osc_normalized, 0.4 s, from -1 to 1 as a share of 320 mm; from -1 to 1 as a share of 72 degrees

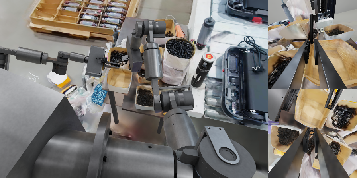R 523 -58 177, 2 15 -99, 81 57 11, 11. L 529 34 126, 36 -88 -31, -93 -30 -22, 9. Camera -103 -368 1079, 48 22 -85, 42 -91 -1

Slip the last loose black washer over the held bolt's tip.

[0.011, 0.162, 0.045, 0.192, 0.061, -0.387, 0.88, 0.000, 0.000, 0.000, 0.000, 0.000, 0.000, 0.92]
